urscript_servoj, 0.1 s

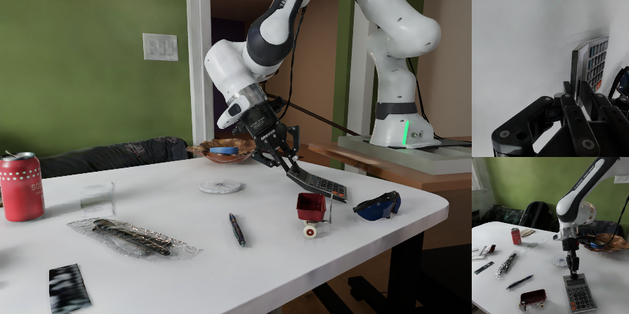R joints 3 37 16 -110 22 123 -57, 463 250 55, -47 33 -82, -69 44 58, 18. Camera 769 948 239, -23 -95 -20, -97 24 0
servoj([0.0476, 0.6469, 0.2736, -1.9180, 0.3840, 2.1440, -0.9924])
rq_move(203)

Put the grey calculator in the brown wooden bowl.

servoj([0.0442, 0.5205, 0.2837, -1.9966, 0.4011, 2.1022, -0.9473])
rq_move(254)
